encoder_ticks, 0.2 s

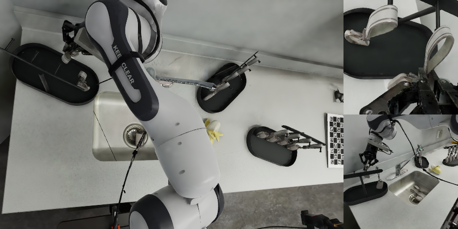R joints -3 60 23 -49 18 105 19, 754 260 318, -11 59 -80, 30 79 54, 9. Camera 441 204 1018, 15 -36 -92, -4 -93 36
2019,2726,2308,1493,2250,3243,2266,9

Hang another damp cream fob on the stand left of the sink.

2032,2747,2303,1533,2250,3230,2279,0
